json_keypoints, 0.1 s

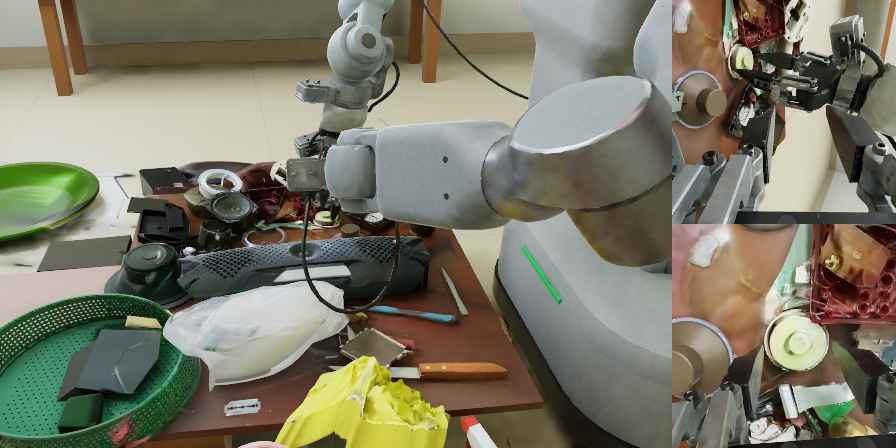R 353 -244 28, 17 4 -99, 26 -97 0, 53. L 350 -120 155, 0 -89 -45, -1 -45 89, 37. Camera 465 834 613, -10 -86 -49, -99 12 0
{"right": {"points": [333.2, -249.5, 146.4, 343.9, -209.4, 28.2, 362.6, -279.5, 28.3]}, "left": {"points": [349.6, -12.9, 209.0, 349.6, -132.8, 180.6, 350.0, -107.5, 130.0]}}

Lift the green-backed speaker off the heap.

{"right": {"points": [335.1, -248.9, 134.7, 345.7, -209.2, 16.4, 364.3, -278.5, 16.6]}, "left": {"points": [349.7, -13.1, 209.3, 349.7, -132.9, 180.6, 350.1, -107.8, 130.5]}}
